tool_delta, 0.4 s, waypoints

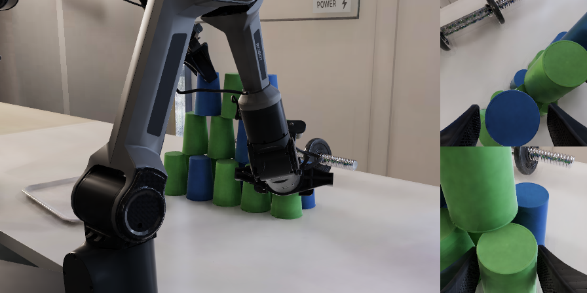R 121 261 882, 21 44 88, 97 0 -23, 49. L -28 72 1011, 55 83 15, 26 0 -97, 58. Camera 321, 0 21 98, 100 0 0

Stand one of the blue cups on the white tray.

R500500500500500500496 L500500510500500500495
